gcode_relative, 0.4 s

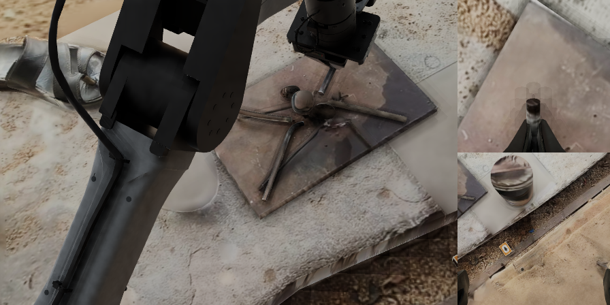R 274 -276 395, 44 -1 -90, -2 -100 1, 98. L 500 19 41, 18 -6 -98, -29 -96 1, 8. Camera -1 -3 701, 45 19 -87, 17 -98 -13

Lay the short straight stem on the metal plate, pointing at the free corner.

T1 G91 G1 X0.0 Y0.0 Z0.0 A0.0 B0.0 C0.0 S98.2
T2 G91 G1 X0.6 Y-0.3 Z-11.4 A0.1 B0.1 C0.0 S0.0
